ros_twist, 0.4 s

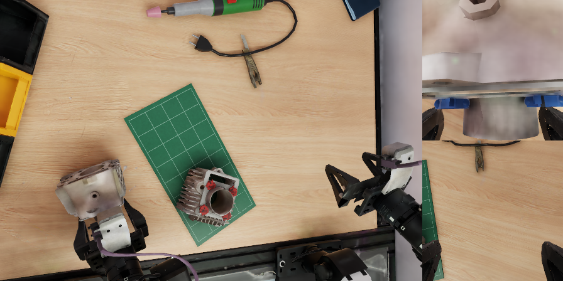R 256 -256 216, 61 16 -78, 24 -97 -1, 89. L 169 198 56, 71 24 -67, 30 -95 -3, 79. Camera 306 207 714, 0 -33 -94, -2 -94 33

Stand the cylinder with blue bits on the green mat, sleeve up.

right_twist: {linear: {x: 0.000, y: 0.000, z: 0.000}, angular: {x: 0.00, y: 0.00, z: 0.00}}
right_gripper: {position: 0.090}
left_twist: {linear: {x: 0.000, y: 0.002, z: 0.000}, angular: {x: 0.01, y: 0.00, z: 0.00}}
left_gripper: {position: 0.064}
